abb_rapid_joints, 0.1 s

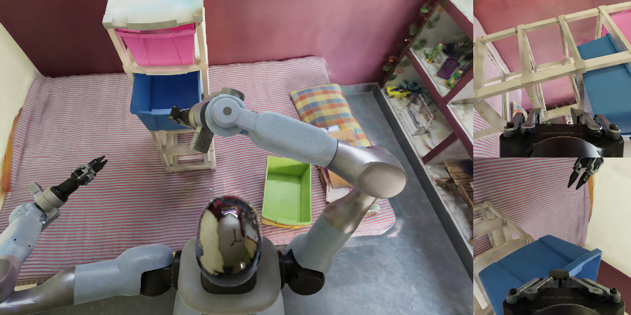R joints -89 -69 110 94 31 3 -50, 418 186 675, 50 61 -61, -8 74 67, 0. L joints 28 29 41 -93 -142 37 70, 397 475 454, 76 -65 0, -17 -20 97, 43. Camera -111 -1 1313, 52 -3 -86, -1 -100 2
T_ROB_R: MoveAbsJ [-89.1,-69.0,110.4,94.1,31.3,2.7,-50.2], vmax, fine, tool0;
T_ROB_R: g_MoveTo 0.0;
T_ROB_L: MoveAbsJ [28.1,28.5,41.1,-92.8,-142.4,36.5,69.6], vmax, fine, tool0;
T_ROB_L: g_MoveTo 42.8;

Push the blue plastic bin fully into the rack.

T_ROB_R: MoveAbsJ [-90.1,-70.0,109.8,92.0,30.5,4.0,-50.0], vmax, fine, tool0;
T_ROB_L: g_MoveTo 43.4;
